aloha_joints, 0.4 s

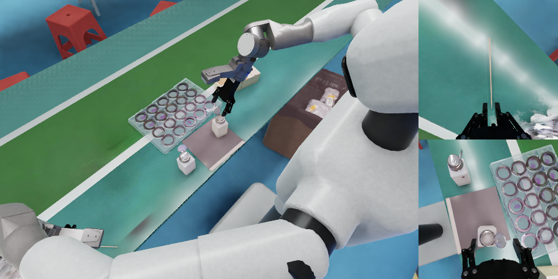R joints 92 48 -103 -102 60 48 29, 431 -84 158, 13 41 -90, 96 -29 1, 69. L joints -87 54 125 -37 23 -61 -33, 438 575 45, 0 0 -100, -66 75 0, 14. Camera 67 351 821, 37 -38 -85, -72 -70 0
[-1.514, 0.948, 2.190, -0.640, 0.398, -1.071, -0.568, 0.19, 1.607, 0.834, -1.791, -1.783, 1.045, 0.845, 0.512, 0.99]

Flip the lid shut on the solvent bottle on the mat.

[-1.513, 0.948, 2.188, -0.640, 0.398, -1.069, -0.566, 0.20, 1.556, 0.834, -1.801, -1.801, 1.048, 0.829, 0.454, 1.00]
